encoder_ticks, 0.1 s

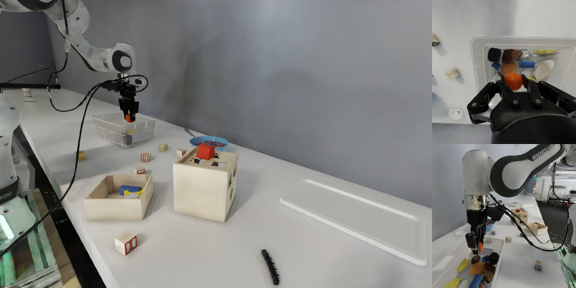R joints 27 12 4 -112 0 124 23, 512 310 120, -2 2 -100, -14 99 2, 49. Camera 59 -748 357, 68 66 -32, 70 -71 4
2356,2190,2094,774,2046,3459,2314,49

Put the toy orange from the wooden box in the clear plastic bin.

2380,2284,2091,850,2018,3484,2363,10
